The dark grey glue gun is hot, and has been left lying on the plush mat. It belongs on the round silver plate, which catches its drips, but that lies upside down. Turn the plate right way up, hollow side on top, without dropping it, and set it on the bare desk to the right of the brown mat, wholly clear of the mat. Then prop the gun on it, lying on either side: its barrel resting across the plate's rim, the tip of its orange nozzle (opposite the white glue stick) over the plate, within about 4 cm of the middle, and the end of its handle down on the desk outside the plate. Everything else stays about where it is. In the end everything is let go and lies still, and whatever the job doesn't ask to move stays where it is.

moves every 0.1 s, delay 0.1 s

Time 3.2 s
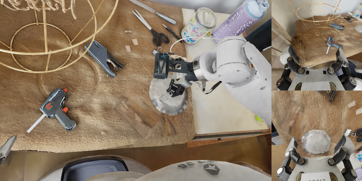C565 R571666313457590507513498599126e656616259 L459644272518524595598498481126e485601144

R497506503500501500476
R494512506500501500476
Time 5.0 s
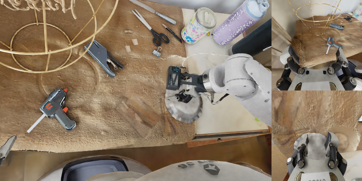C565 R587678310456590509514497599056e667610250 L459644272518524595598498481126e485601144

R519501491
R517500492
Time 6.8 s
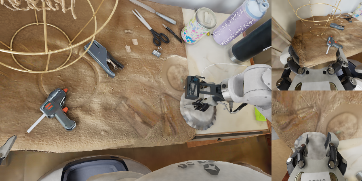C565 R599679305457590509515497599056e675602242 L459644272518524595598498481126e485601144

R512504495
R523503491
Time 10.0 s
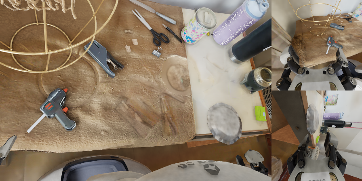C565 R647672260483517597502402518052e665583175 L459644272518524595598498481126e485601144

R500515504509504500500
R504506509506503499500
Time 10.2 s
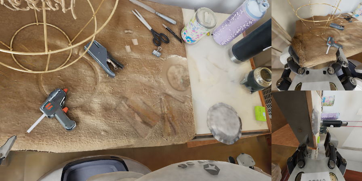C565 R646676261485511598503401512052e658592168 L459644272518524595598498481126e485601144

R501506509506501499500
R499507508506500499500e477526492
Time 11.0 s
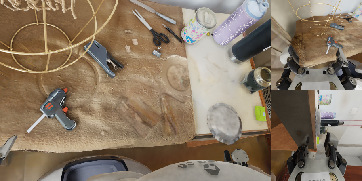C565 R645680266486499599500400499052e643609164 L459644272518524595598498481126e485601144

R504500502
R502500501
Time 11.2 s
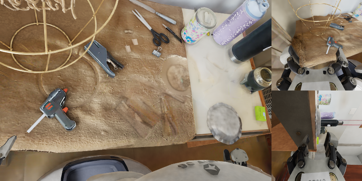C565 R646680266488498599499400498052e641610164 L459644272518524595598498481126e485601144

hold
hold
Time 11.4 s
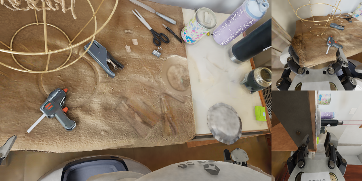C565 R646681266488498599499400498052e641610164 L459644272518524595598498481126e485601144

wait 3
R499499509
R498499518
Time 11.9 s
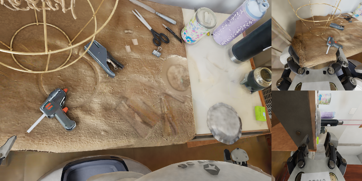C565 R646681267488498599499400498052e641611164 L459644272518524595598498481126e485601144

R497497524
R496497524e483516502
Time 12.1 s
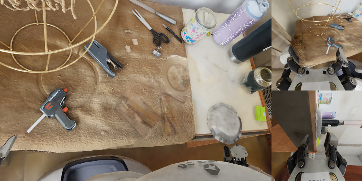C565 R646681272488498599500400498052e640613165 L459644272518524595598498481126e485601144

R497497518e479515499
R500497512
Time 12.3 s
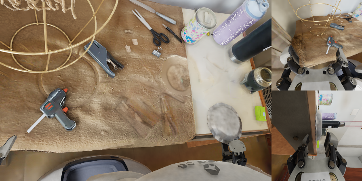C565 R645681276488498599500400498052e637615166 L459644272518524595598498481126e485601144

R500498506500500500460
R499499502500500500460
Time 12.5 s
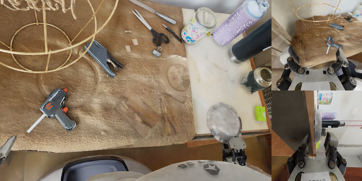C565 R646681277488498599500400498046e636617166 L459644272518524595598498481126e485601144

R500498501501500500461
R500500500500500500479
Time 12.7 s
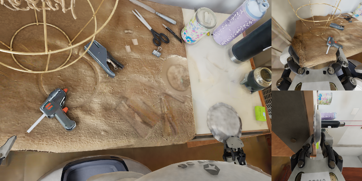C565 R645680277488497599500400497018e636617166 L459644272518524595598498481126e485601144

R500503499499500500485
R499503499499500500485
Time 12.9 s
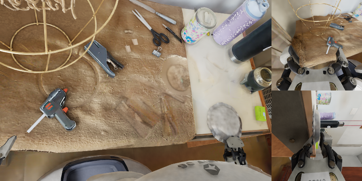C565 R646679277488497599499400496016e636617166 L459644272518524595598498481126e485601144

R499503499499500500485
R500494499
R500485499
R500473499498500499490e490484484
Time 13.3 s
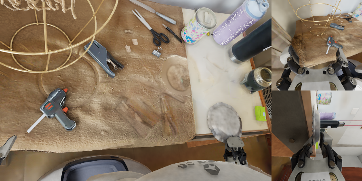C565 R645678277488498599500400498015e636615165 L459644272518524595598498481126e485601144

R500465500497500499490e489478482
R500457502497500499487
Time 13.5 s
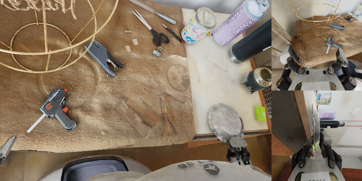C565 R645674277488501599500400501012e634612162 L459644272518524595598498481126e485601144

R500453503495500498490
R497455516494500498492
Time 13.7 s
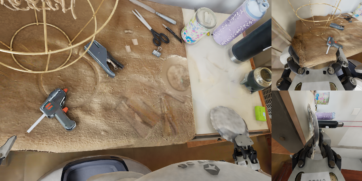C565 R646666277488506599500400506007e633606158 L459644272518524595598498481126e485601144

R495459529494499498495
R493467536496498499500
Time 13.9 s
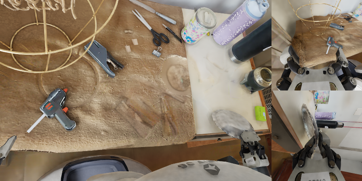C565 R646660281489513599499401513004e635600157 L459644272518524595598498481126e485601144

R492472537498499499500e525501512
R492476536499499499500e525505515
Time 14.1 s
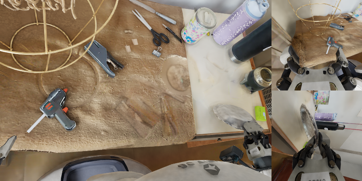C565 R645655287489518598499402518003e639600158 L459644272518524595598498481126e485601144

R493482522497503522497
R497488509496509545497
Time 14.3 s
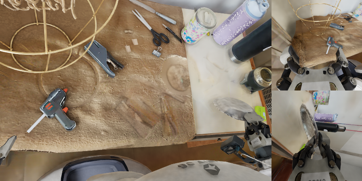C565 R644653293489521597506402521003e643601160 L459644272518524595598498481126e485601144

R498492503495511551497
R500493503495512551497e501500500
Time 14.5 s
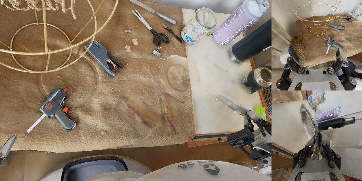C565 R643652294489521597542412523003e642602160 L459644272518524595598498481126e485601144

R500492503495512551498e502499501
R499496501494511551498
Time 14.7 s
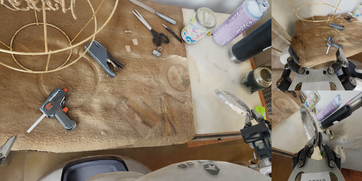C565 R643650294490520598575437520003e642602160 L459644272518524595598498481126e485601144

R501494502494512551498
R503494503494513552498
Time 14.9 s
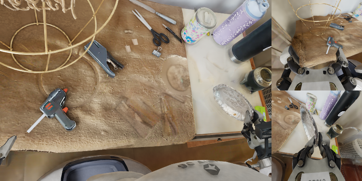C565 R642650294490520597595472515003e640603160 L459644272518524595598498481126e485601144

R503495503494513551498e499502500
R503496502494513551498e504498501
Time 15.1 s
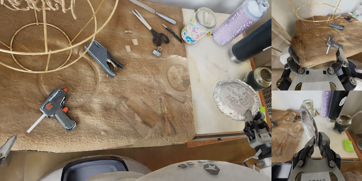C565 R642648295492520598599513506003e638605160 L459644272518524595598498481126e485601144

R500499501492511551498
R500500500492511551498
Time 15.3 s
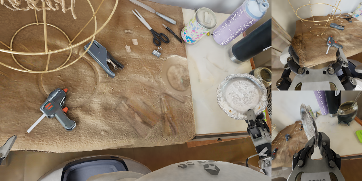C565 R643647295492521597581559493003e639605160 L459644272518524595598498481126e485601144

R501498501493511551498
R502499501493512551498
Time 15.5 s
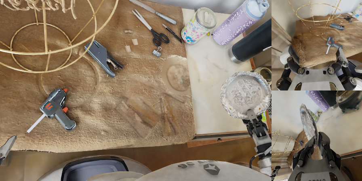C565 R643647295492522597559579487003e639605160 L459644272518524595598498481126e485601144

R500511511489509530498e511505509
R498523520485505510498e522511518
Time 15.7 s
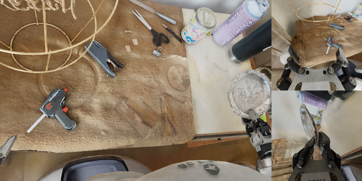C565 R645648296493525597529593478003e639606161 L459644272518524595598498481126e485601144

R495513516491501503498
R494511517492501503498
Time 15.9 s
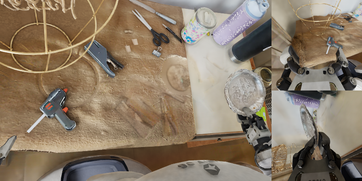C565 R645653299494534594523592468003e643608164 L459644272518524595598498481126e485601144

R496521521486503505498
R496512516491501503498
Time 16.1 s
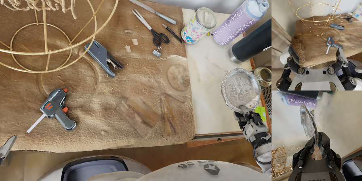C565 R644658302494541591519590460003e645610167 L459644272518524595598498481126e485601144

R496510515493501502498
R497516515490503503498
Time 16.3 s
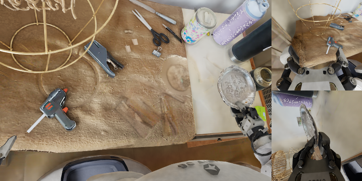C565 R644662306494549587516587453003e649614172 L459644272518524595598498481126e485601144

R496514517491502503498
R498506511495500502498
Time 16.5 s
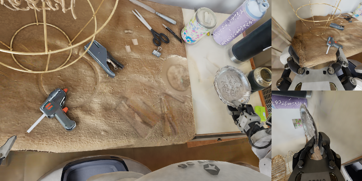C565 R643665309494555584513583446003e650617175 L459644272518524595598498481126e485601144

R499505509496500501498
R499507508495501502498
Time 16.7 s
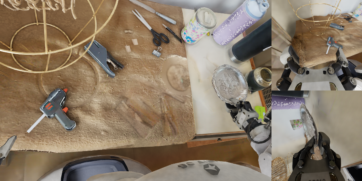C565 R643666310494556582512582445003e651618177 L459644272518524595598498481126e485601144

R498506509495501502498
R499505508496501501498
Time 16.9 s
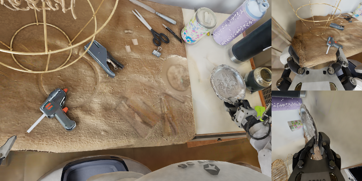C565 R643668311494559580510580442003e652620180 L459644272518524595598498481126e485601144

R499504507497501501498
R498504506497501501498
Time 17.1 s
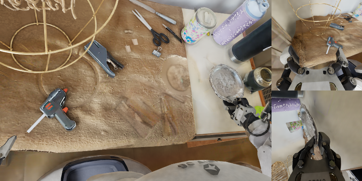C565 R643670313494561579509579439003e652621182 L459644272518524595598498481126e485601144

R498504506497500501498
R498503506497500501498
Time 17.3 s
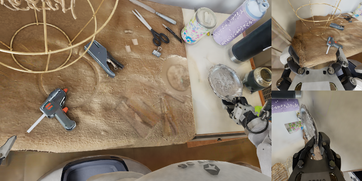C565 R643671314494563577508578438003e652622183 L459644272518524595598498481126e485601144

R500502504
R500499502
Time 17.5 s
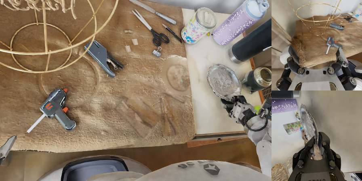C565 R643672315493564576507577436003e653623185 L459644272518524595598498481126e485601144

hold
R499498501
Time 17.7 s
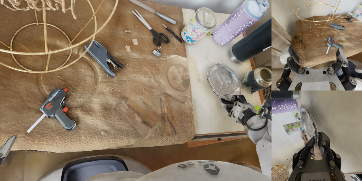C565 R643672315493564576507576436003e653623185 L459644272518524595598498481126e485601144

R499498501
hold
hold
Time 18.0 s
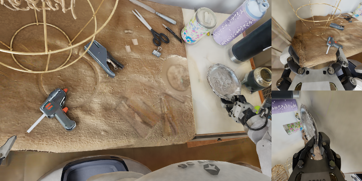C565 R643672315493565576507576436003e653623185 L459644272518524595598498481126e485601144

hold
hold
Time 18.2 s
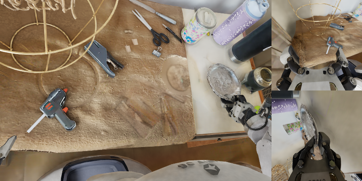C565 R643672315493565576507576436003e653623185 L459644272518524595598498481126e485601144

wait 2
R500507499
R499515499501500500498
R499517498
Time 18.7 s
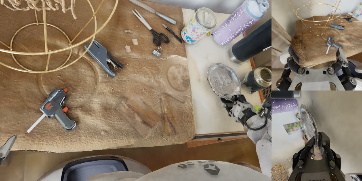C565 R643674315493563577508577437003e653624185 L459644272518524595598498481126e485601144

R499513498
R500505499499500500514
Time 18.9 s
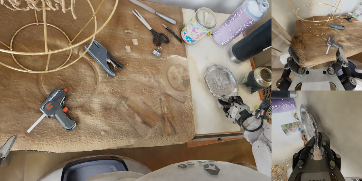C565 R643676315493564577508577437003e653624185 L459644272518524595598498481126e485601144

R500500499498500500510
R500497499497500499520
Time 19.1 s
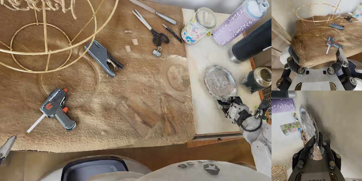C565 R642677315493564576508576436009e653624186 L459644272518524595598498481126e485601144

R500496499498500499513
R502489486495500499518
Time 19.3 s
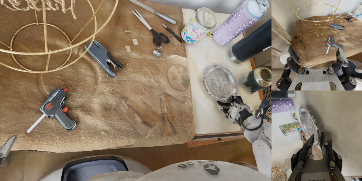C565 R642675315494566575508575434023e653624186 L459644272518524595598498481126e485601144

R504482472492501499511
R504472480487501498512
